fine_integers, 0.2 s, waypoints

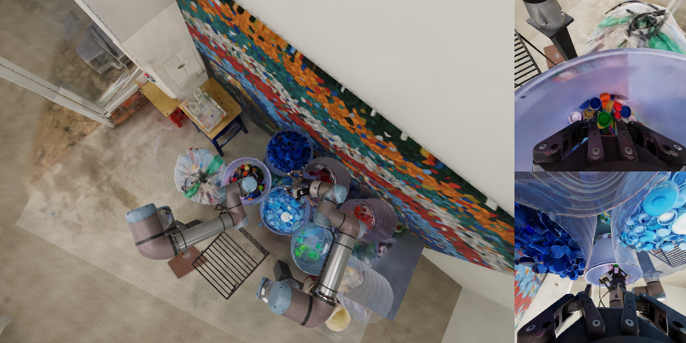R 591 -41 350, -12 77 -63, -97 -21 -8, 56. L 463 177 138, -10 22 -97, 81 58 5, 28. Camera 476 56 1569, 8 4 -100, 43 -90 0
59074,-4097,35008,-18976,14667,8270,5570,46314,17750,13823,-13374,-26148,-2256,2834

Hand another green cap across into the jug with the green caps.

58076,-1946,34979,-19208,13996,8650,5542,46838,17120,16263,-11971,-27894,-1233,12
